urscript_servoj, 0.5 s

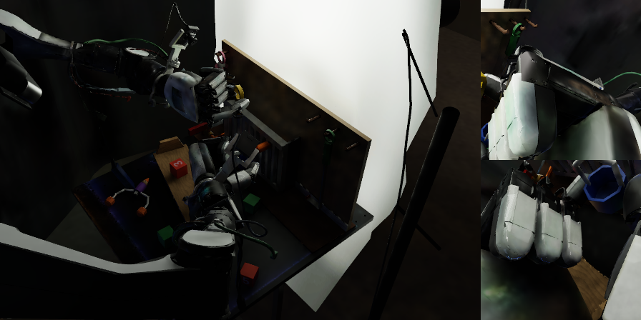R joints -34 -74 69 -33 28 -135, 527 -35 118, 79 2 -62, 1 -100 -2, 30, tips 37 98 65, 38 42 71, 24 73 2, 39 70 -12, 51 69 -27. L joints 17 -69 80 72 -54 84, 548 16 245, 86 -33 -40, -29 -94 16, 30, tips 11 -102 87, 10 -46 88, 14 -77 23, 30 -77 13, 48 -76 3. Camera 55 -595 775, 47 58 -67, 77 -63 0
servoj([-0.5860, -1.2866, 1.2095, -0.5819, 0.4956, -2.3590]) # right
rq_move(179) # right
set_thumb([0.037, 0.098, 0.065]) # right
set_index([0.038, 0.042, 0.071]) # right
set_middle([0.024, 0.073, 0.002]) # right
set_ring([0.039, 0.070, -0.012]) # right
set_little([0.051, 0.069, -0.027]) # right
servoj([0.2974, -1.2003, 1.4041, 1.2644, -0.9462, 1.4586]) # left
rq_move(174) # left
set_thumb([0.011, -0.102, 0.087]) # left
set_index([0.010, -0.046, 0.088]) # left
set_middle([0.014, -0.077, 0.023]) # left
set_ring([0.030, -0.077, 0.013]) # left
set_little([0.048, -0.076, 0.003]) # left

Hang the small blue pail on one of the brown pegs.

servoj([-0.5901, -1.0234, 1.1786, -0.9527, 0.6967, -2.0053]) # right
rq_move(255) # right
rq_move(255) # left
set_thumb([0.011, -0.103, 0.087]) # left
